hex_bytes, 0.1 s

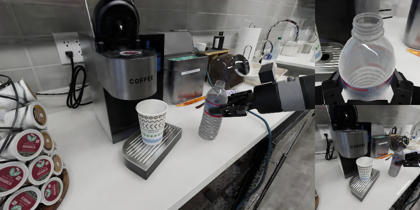R 184 227 411, -72 47 52, 58 0 81, 58. Camera 357, 0 48 88, 100 -1 0

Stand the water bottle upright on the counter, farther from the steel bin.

7F27FF808800800800C9C
